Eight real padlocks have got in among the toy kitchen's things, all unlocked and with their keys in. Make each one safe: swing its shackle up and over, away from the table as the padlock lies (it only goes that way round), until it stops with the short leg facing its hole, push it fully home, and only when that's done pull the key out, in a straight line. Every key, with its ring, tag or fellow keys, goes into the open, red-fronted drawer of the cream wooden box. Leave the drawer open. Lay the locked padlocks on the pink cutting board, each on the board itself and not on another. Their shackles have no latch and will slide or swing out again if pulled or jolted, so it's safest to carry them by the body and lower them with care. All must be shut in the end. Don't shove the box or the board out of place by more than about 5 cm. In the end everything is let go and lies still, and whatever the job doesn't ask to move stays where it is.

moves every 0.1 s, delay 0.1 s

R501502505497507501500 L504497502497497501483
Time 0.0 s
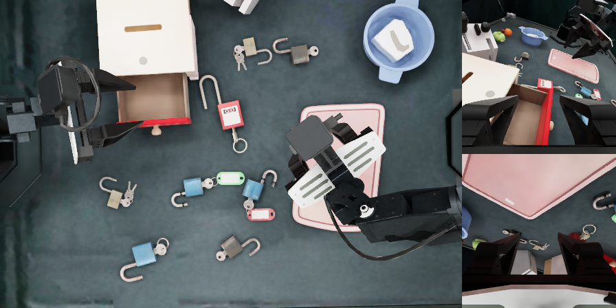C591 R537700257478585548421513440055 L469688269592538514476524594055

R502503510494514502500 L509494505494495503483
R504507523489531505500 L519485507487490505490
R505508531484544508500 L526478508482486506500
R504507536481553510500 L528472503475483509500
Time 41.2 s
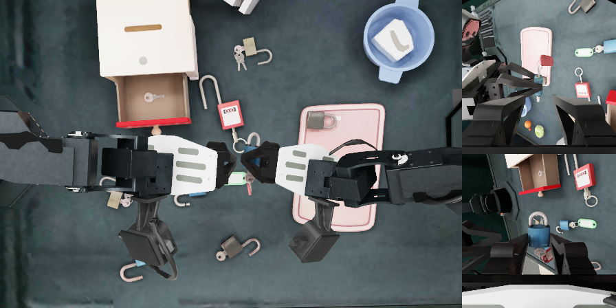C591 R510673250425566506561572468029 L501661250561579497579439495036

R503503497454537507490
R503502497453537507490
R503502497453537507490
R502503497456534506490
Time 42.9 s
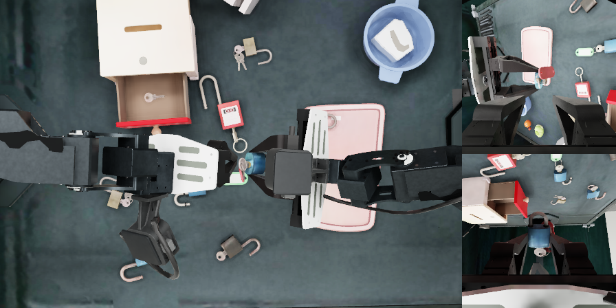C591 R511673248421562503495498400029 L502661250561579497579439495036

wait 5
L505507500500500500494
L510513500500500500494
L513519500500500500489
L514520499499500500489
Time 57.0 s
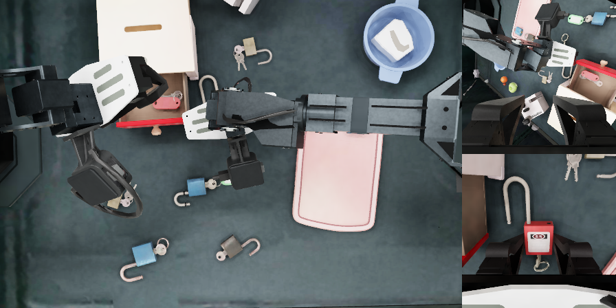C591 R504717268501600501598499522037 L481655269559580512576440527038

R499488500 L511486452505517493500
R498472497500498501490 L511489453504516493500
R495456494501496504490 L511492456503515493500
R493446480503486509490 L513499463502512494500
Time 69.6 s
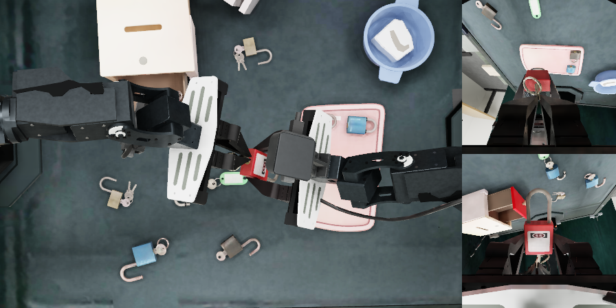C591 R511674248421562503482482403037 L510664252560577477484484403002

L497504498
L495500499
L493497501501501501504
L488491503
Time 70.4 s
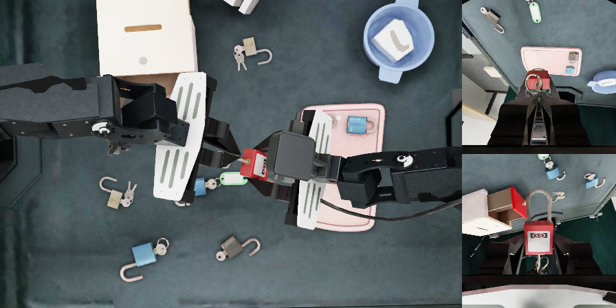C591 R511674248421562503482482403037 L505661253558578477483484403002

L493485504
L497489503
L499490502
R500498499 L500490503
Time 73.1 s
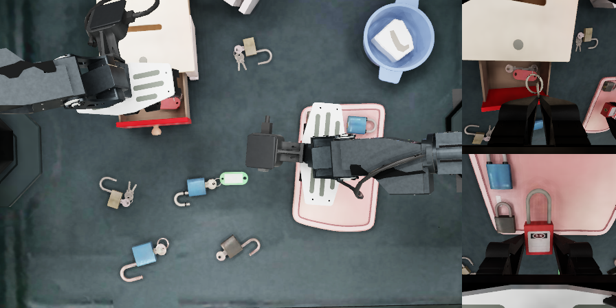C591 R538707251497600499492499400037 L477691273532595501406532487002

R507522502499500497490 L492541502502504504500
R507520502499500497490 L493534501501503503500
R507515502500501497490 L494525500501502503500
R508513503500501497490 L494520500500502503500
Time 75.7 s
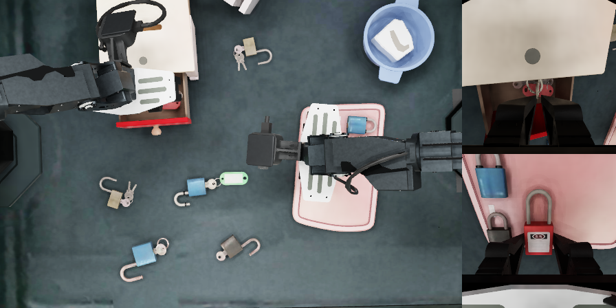C591 R540715252500600499491499400046 L474706274529596502405529492015

R500500498
R499500498
R498499498
R499500498
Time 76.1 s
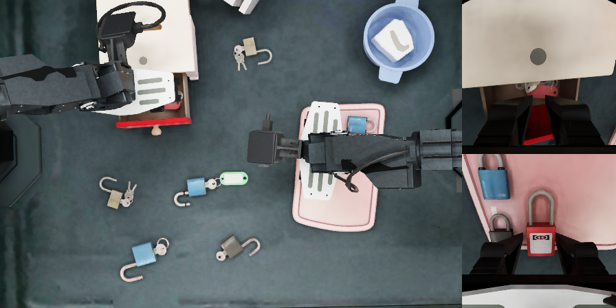C591 R540715252500600499491499400046 L474706274528596502404528492016

R499500498
R499500498
R498493498 L501498500
R498488499 L500496500
R490478496498498502500 L501490500
R478467494496497505500 L503483501
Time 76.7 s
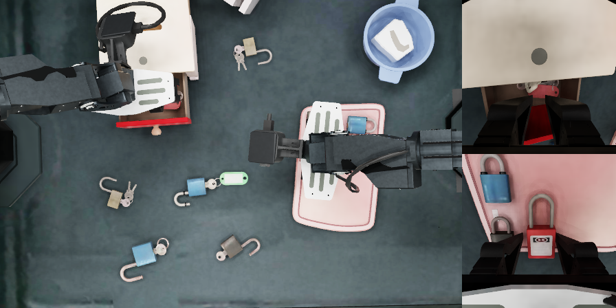C591 R541715252502600499491499400046 L474706274527596502404527493016

R455466489492494512500 L505475501
R439470487489491517500 L506470501
R425479488488490521500 L505467501
R418485489488491522500 L504466501
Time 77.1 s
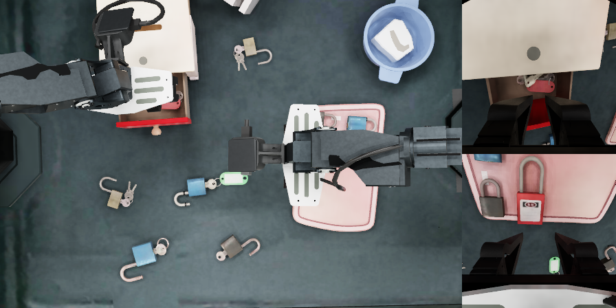C591 R525707248490599487503487401046 L474699274526596501404526494016

R418487493489492523500 L504468501
R420486497491493524500 L503471501
R437486499494496520500 L503477501
R453485500496498515500 L502482501
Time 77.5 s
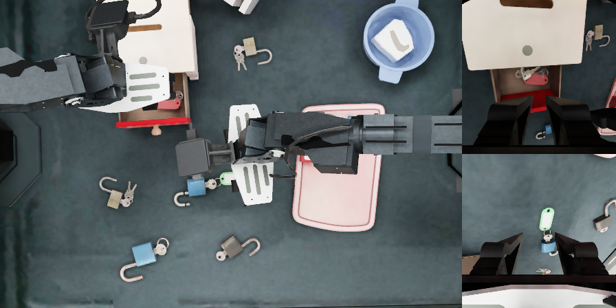C591 R501707246470592474516478404046 L473691274526596501404526494016

R473486500498499510500 L503487500
R484486499499499507500 L503490500
R489486500500500505500 L504492501
R490487501500500504500 L504492501
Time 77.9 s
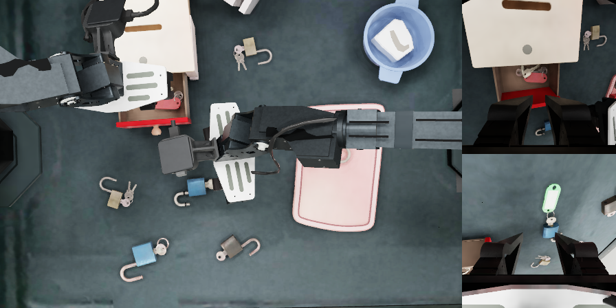C591 R497706245466590472518477404046 L473690274526596501404526494016

R491487500500500504500 L504493501
R491487500500500504500 L504493501
R494489499500500503500 L503495501
R495491500 L502497500
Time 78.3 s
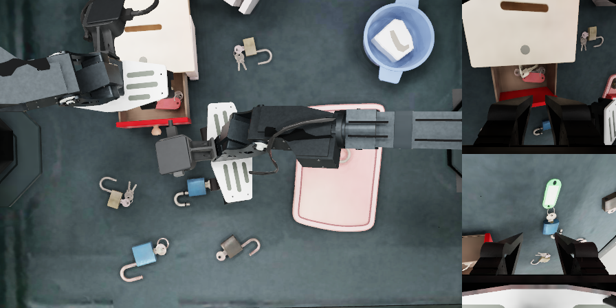C591 R495705245464589472519477404046 L474688274527596502404528493016

R497494499 L501498500
R499496500
R499496499
R499497500
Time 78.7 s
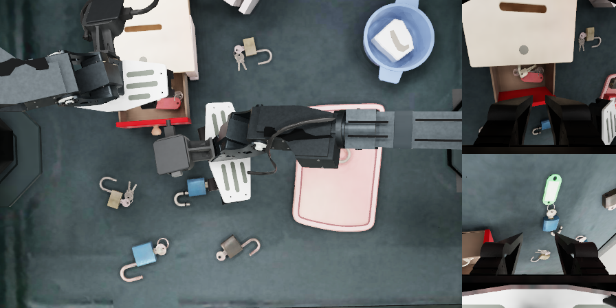C591 R495704245463589472519477404046 L474688274528596502404528493016

R499496499
R500498500
hold
hold
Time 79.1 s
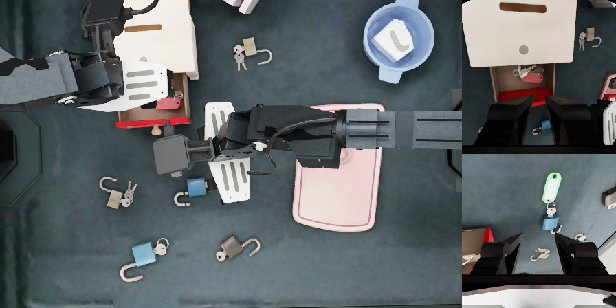C591 R494703245463588472519478404046 L474688274528596502404528493016

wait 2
R500501497503492501505
R499502497506484502505
R497503493513466504500
R496507491519453505500
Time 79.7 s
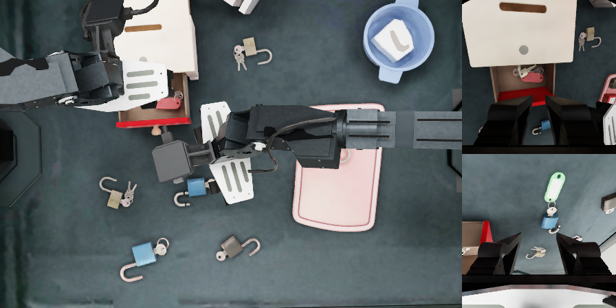C591 R494702245464589472533484407051 L474688274528596502404528493016

R496511488522444504500
R497513485523440504500
R497513486522438504500
R497512487521438504500
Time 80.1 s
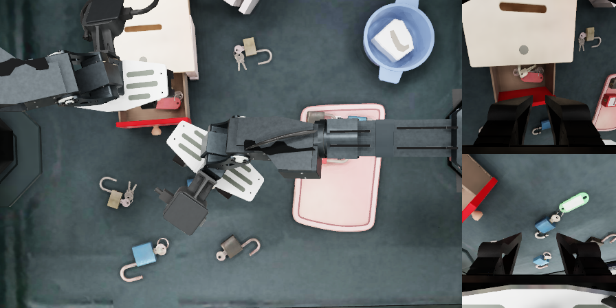C591 R492702243474593475586511451051 L474688274528596502404528493016

R497511489520437503500
R498511489519437502500
R499512490518437500500
R499512491517437500500
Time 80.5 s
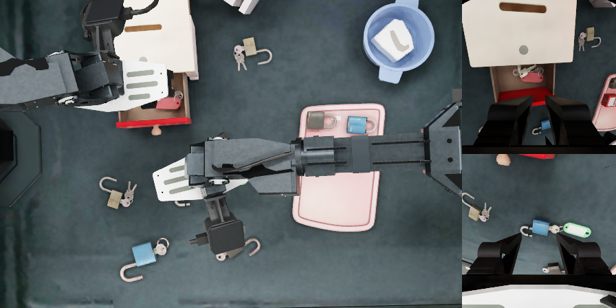C591 R489704240485598484588520542051 L474688274528596502404528493016

R501513492516437498500
R501512492515436497500
R503516493513441495500
R503519494512445494500
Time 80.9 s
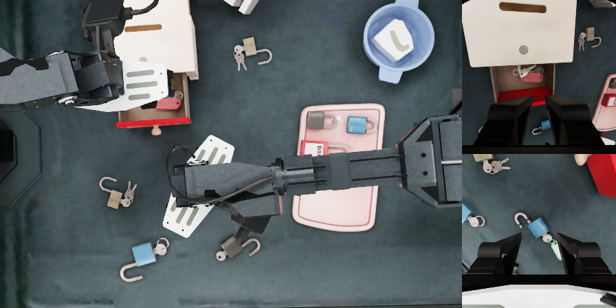C591 R488705238492599493538509592051 L474688274528596502404528493016

R503524495508462494500
R503526497505477495500
R503527498503489497500
R503526499502495498500
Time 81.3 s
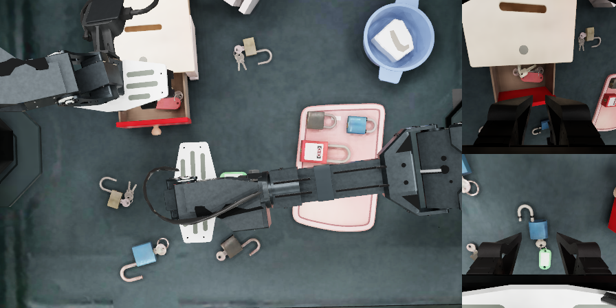C591 R488710237497600499495500600051 L474688274528596502404528493016

R504523498501498497500
R506522498501498496500
R507517498501498496500
R507514498501499496500
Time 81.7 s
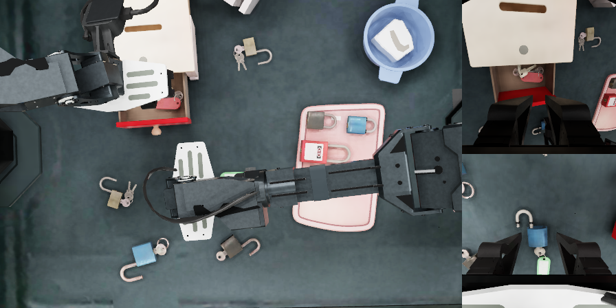C591 R487714237496600500493500600051 L474688274528596502404528493016

R508513498501499496500
R507513498501499496500
R507512498501499496500
R507511498501499496500
R506509499501499497500
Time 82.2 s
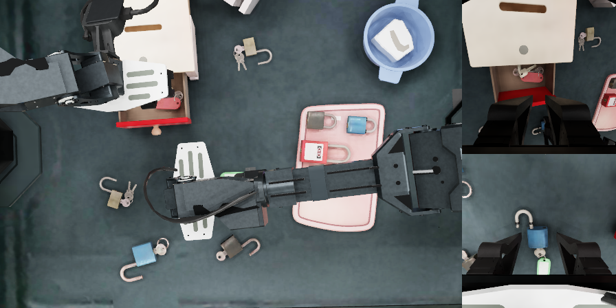C591 R488716236497600500493500600051 L474688274528596502404528493016

R504506498
R502503499
hold
hold
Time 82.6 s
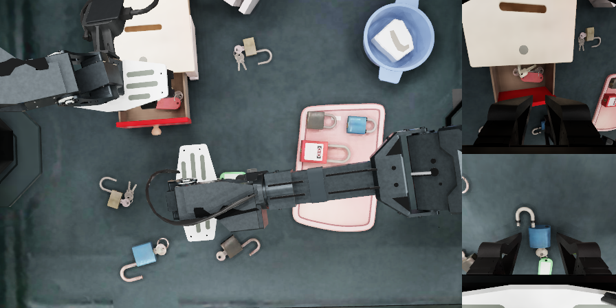C591 R489717236499600501492499600051 L474688274528596502404528493016

hold
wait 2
R500500501500500500460 L500500500500500500522
R501500501500500500460 L500500499500500500522
R500500500500500500462 L500500500500500500512
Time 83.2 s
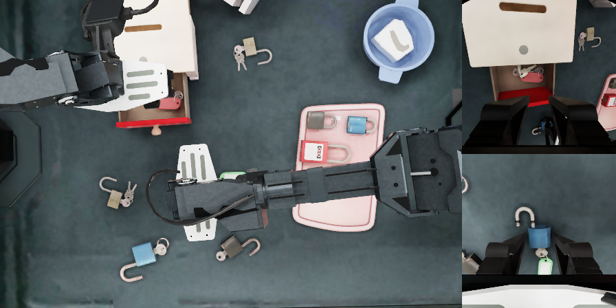C591 R489717236499600501492499600033 L474688274528596502404528493031

R499500500500500500472
R499500501500500500472
R500499501500500500472
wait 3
L501497502503506499500
L503495503505513498500
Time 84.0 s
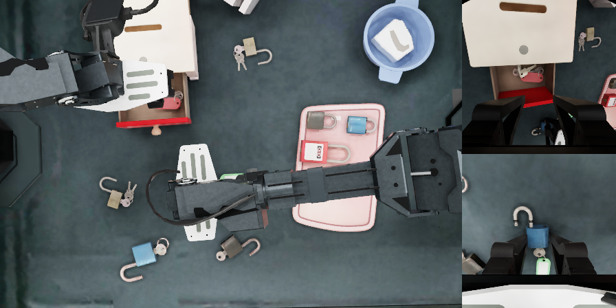C591 R489717236499600501492499600029 L474688274528596502404528495038

R499493500 L507489507512529496500
R498488500 L510485509518541494500
R496474500 L512479511523548494500
R494461500 L513477511525551494500
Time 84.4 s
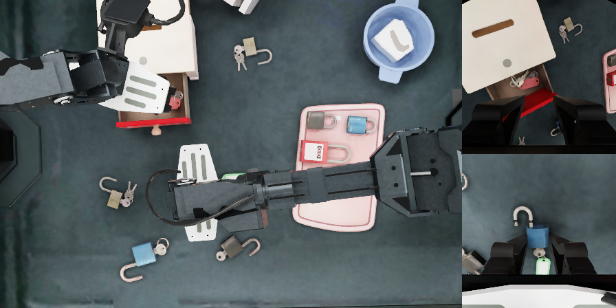C591 R490716236501600501492499600029 L476684275533594505411529536038

R494450501500501504490 L514476507527553494500
R495441502501502507490 L515476503528553494500
R496434507502504514490 L516475496529553495500
R497431511503506519490 L517475489529553495500
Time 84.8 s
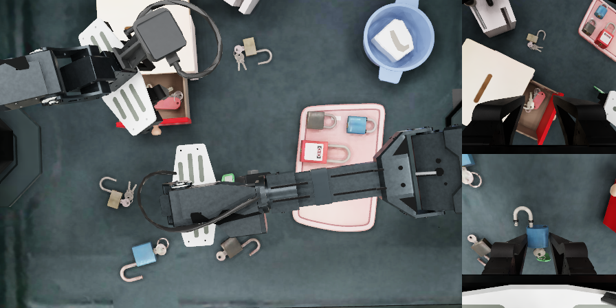C591 R489701237498600503494497600029 L480676277544589512465505594038

R503439515504508524490 L517475481530553496500
R508449518504508527490 L517475476530552495500
R514458518503507528490 L517474469530552495500
R518465517503505528490 L516474465530552495500
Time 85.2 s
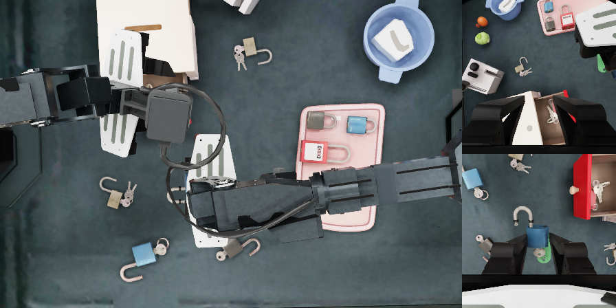C591 R491686242474596507503493600029 L484669271553584512524472593038

R524472514501503527490 L515475460531552494500
R529476512500501527490 L513475456531551493500
R533481508499500526490 L513478453531550492500
R535485506498499524490 L514480451530549491500
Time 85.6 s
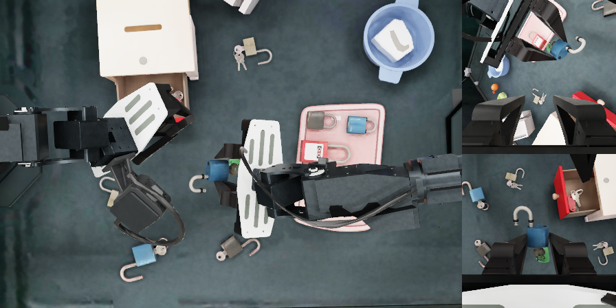C591 R502676247443582509509495600029 L490661257564577506572438532038

R529491502498498518490 L517491457525540492500
R521494501498498513490 L520500463520532493500
R510497501499499507490 L518508476512518495500
R503499501500500503490 L515510486505509498500
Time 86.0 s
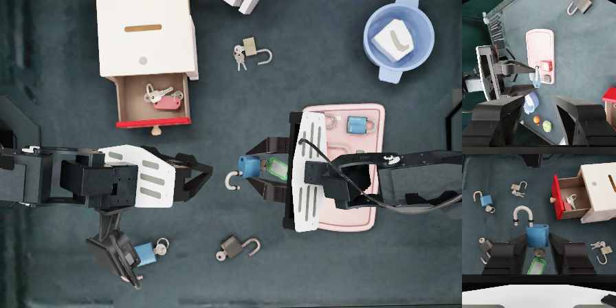C591 R510673248431572506507499600029 L495659246570572499571431485038

L509508492501503500500
L505505495
L502502496
L502502497
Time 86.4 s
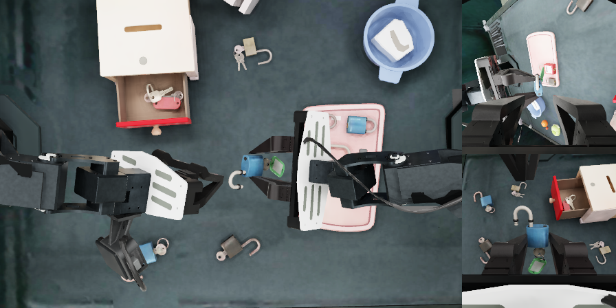C591 R511673248430571506507499600029 L497660245570571498569431479038

L502502497
L502502497
L501501497
L501500497
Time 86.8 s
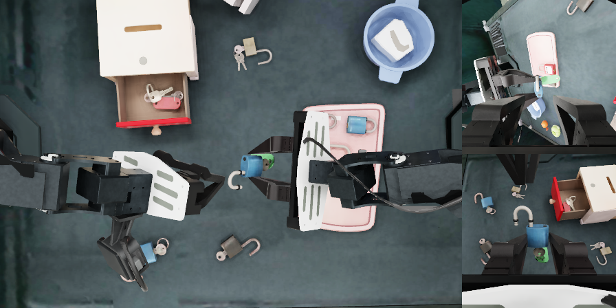C591 R511673248429570506507499600029 L498661244570571497569431479038

L500500498
hold
hold
hold
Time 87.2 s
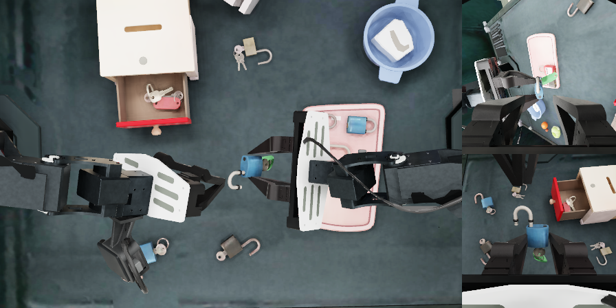C591 R511673248429570506507499600029 L498661244570571497569431480038

hold
L507507499497497500494
L514513498494494500494
L517516499493493500489
